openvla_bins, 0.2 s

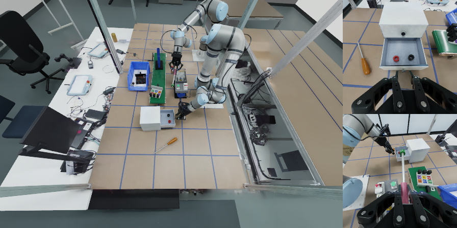R 32 -376 1090, -13 92 38, -99 -15 3, 20. L 52 23 1046, -57 43 70, -7 -88 48, 35. Camera 1032, 5 -49 -87

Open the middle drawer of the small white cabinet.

128 128 128 128 128 128 1 123 128 122 129 141 120 102
